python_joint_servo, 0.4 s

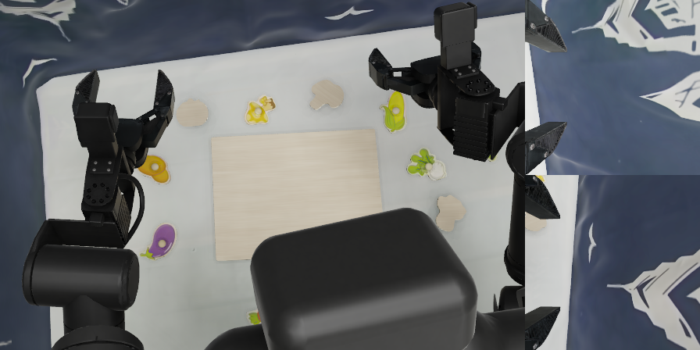R joints -2 -13 -11 -138 -64 89 -42, 457 -216 190, 72 9 -69, 10 -99 -2, 108. L joints 21 14 3 -144 18 49 3, 456 216 216, 92 -14 -36, -14 -99 2, 93. Camera 78 65 1139, 21 -3 -98, -13 -99 0
right.servo_j([-0.038, -0.225, -0.187, -2.410, -1.120, 1.556, -0.742])
right.gripper.move(0.108)
left.servo_j([0.369, 0.246, 0.050, -2.516, 0.311, 0.855, 0.054])
left.gripper.move(0.093)

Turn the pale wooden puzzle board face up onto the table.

right.servo_j([-0.051, -0.238, -0.133, -2.236, -1.637, 1.516, -1.303])
left.servo_j([0.400, 0.277, 0.033, -2.617, 0.369, 1.064, 0.125])
left.gripper.move(0.066)
